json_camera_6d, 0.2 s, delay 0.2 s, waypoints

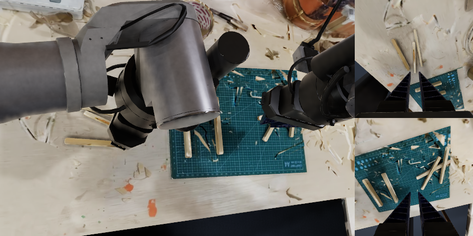R 176 8 753, -31 16 94, 94 23 27, 21. L -84 6 660, -34 20 92, 33 -89 31, 23. Camera 703, 33 -21 -92
{"right": {"position": [0.176, 0.008, 0.753], "rotation": [0.174, -0.959, 0.225, 0.935, 0.232, 0.266], "gripper": 0.021}, "left": {"position": [-0.084, 0.006, 0.660], "rotation": [-0.880, -0.414, -0.234, 0.334, -0.888, 0.315], "gripper": 0.023}}

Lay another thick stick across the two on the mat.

{"right": {"position": [0.201, 0.012, 0.772], "rotation": [0.400, -0.886, 0.235, 0.873, 0.446, 0.196], "gripper": 0.023}, "left": {"position": [-0.085, 0.014, 0.674], "rotation": [-0.895, -0.399, -0.201, 0.327, -0.891, 0.316], "gripper": 0.023}}
